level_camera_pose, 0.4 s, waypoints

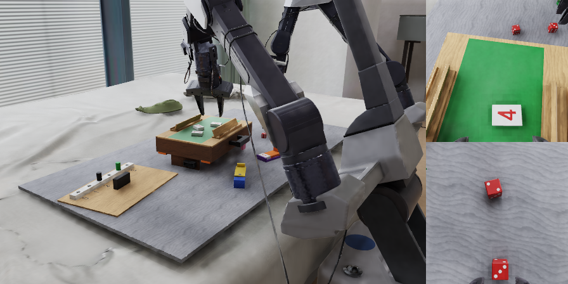R 171 370 1279, -12 99 5, 36 -1 93, 24. L 0 288 1122, 11 92 37, 96 0 -30, 47. Camera 436, 0 32 95, 100 0 0
R543593570488599505536499593024 L500572531511592537596500470047

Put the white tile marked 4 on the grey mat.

L502581535512593536595500469046
